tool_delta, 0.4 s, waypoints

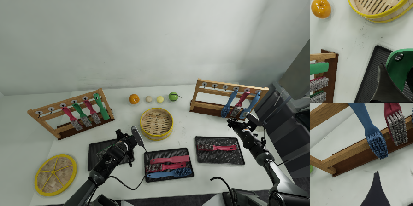R 421 739 441, 11 55 83, 82 42 -39, 46. L -150 728 337, 3 78 62, 45 55 -71, 28. Camera 926, -2 79 62, 100 2 0

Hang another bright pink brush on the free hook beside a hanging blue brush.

R444534494483473535501 L390407471550489473484
